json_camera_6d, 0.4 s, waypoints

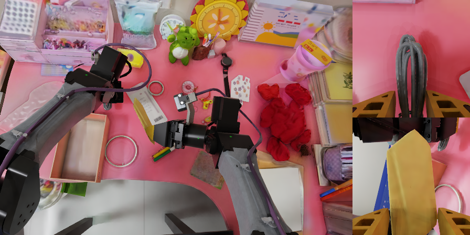R -54 29 620, -95 -14 28, 28 -5 96, 44. L -210 -80 748, -18 -10 98, 98 0 18, 24. Camera 755, 14 -27 -95
{"right": {"position": [-0.054, 0.029, 0.620], "rotation": [0.116, -0.989, -0.090, 0.284, -0.054, 0.957], "gripper": 0.044}, "left": {"position": [-0.210, -0.080, 0.748], "rotation": [0.014, -0.995, -0.098, 0.984, -0.003, 0.179], "gripper": 0.024}}

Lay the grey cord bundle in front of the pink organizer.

{"right": {"position": [-0.077, 0.038, 0.606], "rotation": [0.229, -0.973, -0.024, 0.142, 0.010, 0.990], "gripper": 0.039}, "left": {"position": [-0.209, -0.081, 0.778], "rotation": [0.022, -0.993, -0.116, 0.989, 0.005, 0.145], "gripper": 0.019}}
